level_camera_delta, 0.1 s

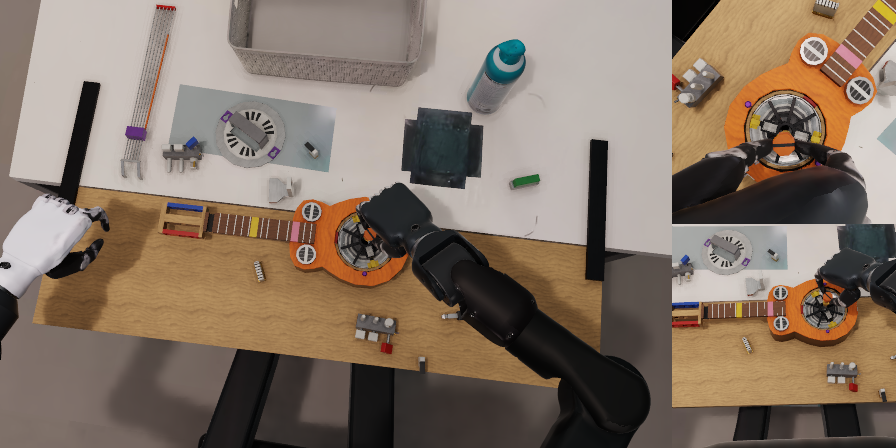R 58 927 175, -24 96 -15, -55 -1 84, 18, tips -16 96 167, -15 140 177, -33 104 137, -39 104 115, -53 104 115. L -345 863 158, 52 85 -3, 45 -25 85, 18, tips 42 111 146, 41 158 145, 50 116 106, 63 116 91, 86 113 82. Camera 1038, 0 98 20, 100 0 0

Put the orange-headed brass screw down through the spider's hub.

R499502501500500500482t500500500i500500500 L500500500500500500505t500500500i500499500l500500500
